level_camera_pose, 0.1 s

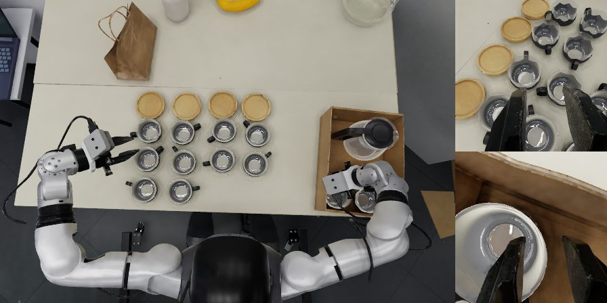R 293 851 56, -33 94 -10, -27 1 96, 26. L -243 684 139, 74 56 38, 47 -1 -88, 26. Camera 896, -1 98 18, 100 1 0
R573713264467594490473501596026 L439671285574556538547499412026

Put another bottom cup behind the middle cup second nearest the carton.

R574713264467594490473501596020 L439671285574556538547499412027
